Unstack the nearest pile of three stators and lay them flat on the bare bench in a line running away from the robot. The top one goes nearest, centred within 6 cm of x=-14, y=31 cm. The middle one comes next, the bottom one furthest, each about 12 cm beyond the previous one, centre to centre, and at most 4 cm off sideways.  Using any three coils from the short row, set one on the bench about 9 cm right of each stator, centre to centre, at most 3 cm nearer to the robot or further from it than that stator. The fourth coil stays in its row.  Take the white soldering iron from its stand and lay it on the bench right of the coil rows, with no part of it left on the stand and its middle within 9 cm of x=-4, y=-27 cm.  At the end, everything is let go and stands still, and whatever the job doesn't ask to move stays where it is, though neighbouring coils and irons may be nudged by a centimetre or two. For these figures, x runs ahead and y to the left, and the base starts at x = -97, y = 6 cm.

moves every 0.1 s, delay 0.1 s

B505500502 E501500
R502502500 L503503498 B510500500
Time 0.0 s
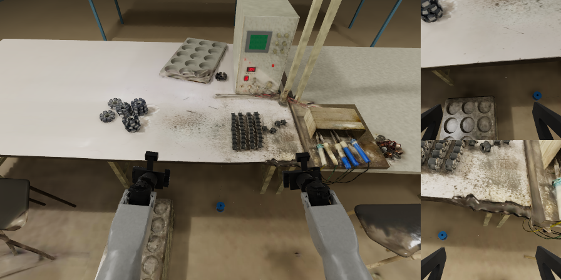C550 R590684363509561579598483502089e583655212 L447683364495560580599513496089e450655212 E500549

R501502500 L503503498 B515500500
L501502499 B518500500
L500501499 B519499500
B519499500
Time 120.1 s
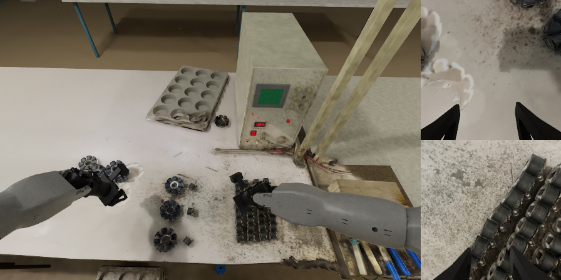C549 R533699337482593531587501548039e630610270 L413692344525593528574500432055e364583245 E500549

R526501486499504499500
R526498484499505500500
R531496481500506501500
R526500488500504500500
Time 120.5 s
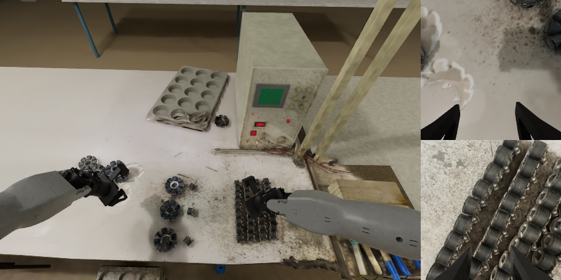C549 R543700331484593532590501543039e638608264 L413692344525593528574500432055e364583245 E500549

R526499488500504499500
R526497486500505500500
R531495483500506501500
R525499487499504500500
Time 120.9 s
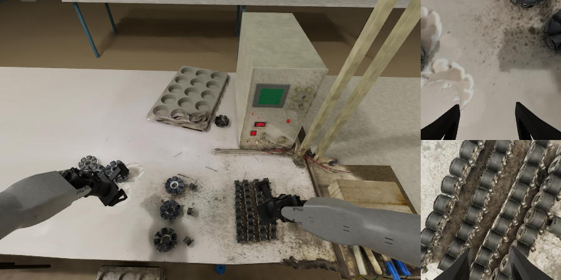C549 R553699326485593533593501537039e645604257 L413692344525593528574500432055e364583245 E500549

R526499488499504499500e514494480
R526497486500505500500e516492477
R532498480500506501500
R526502483499504499500
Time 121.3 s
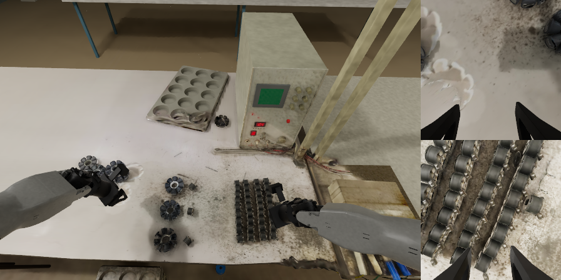C549 R564698322488593535595501530039e651601250 L413692344525593528574500432055e364583245 E500549

R525500485499504499500
R525497486500505501500
R532496482500506501500
R526499487499504499500
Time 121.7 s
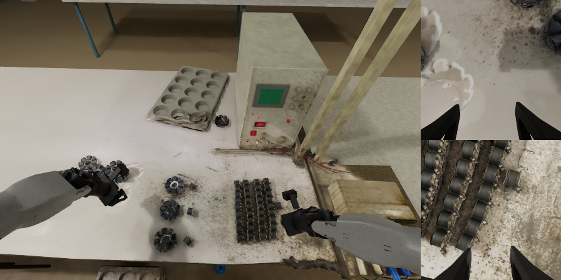C549 R574698316490593535597501524039e657596243 L413692344525593528574500432055e364583245 E500549

R525498488499504499500
R524497485500505501500
R532496482500506501500
R526499486499504499500
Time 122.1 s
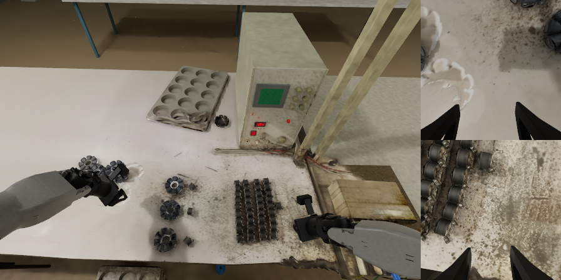C549 R586697311493593535599501517039e662590236 L413692344525593528574500432055e364583245 E500549

R525498488500504499500
R525497486500505501500
R532497481499506500500
R526498486499505499500e508487482
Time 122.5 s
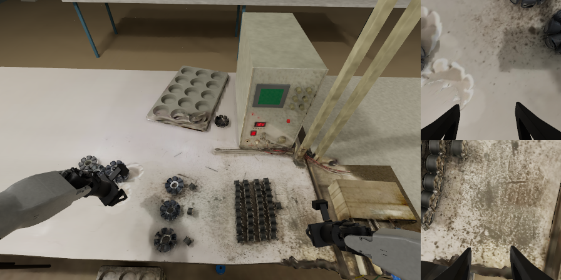C549 R595696307495593536599501511039e666585230 L413692344525593528574500432055e364583245 E500549

R524498487500504500500e507487483
R525500482500505501500
R533499477499506500500
R526498485499504499500
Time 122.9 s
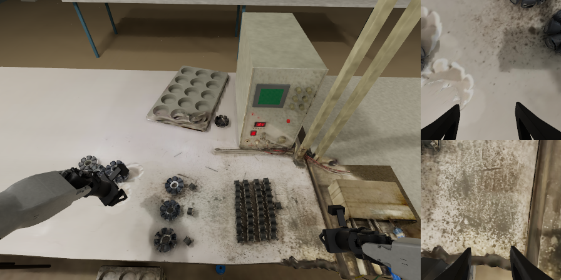C549 R607695301499593537600500503039e669578223 L413692344525593528574500432055e364583245 E500549

R524498487499504499500
R525498486500505501500
R531498481500506501500
R526498485499504499500
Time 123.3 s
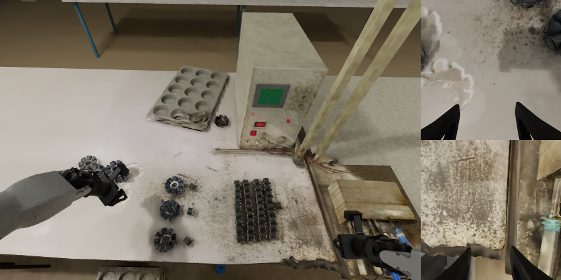C549 R615695297500593537600501497039e671572219 L413692344525593528574500432055e364583245 E500549

R525498486499504499500
R523498487500505500500
R526498486500505500500
R524499485499504500500
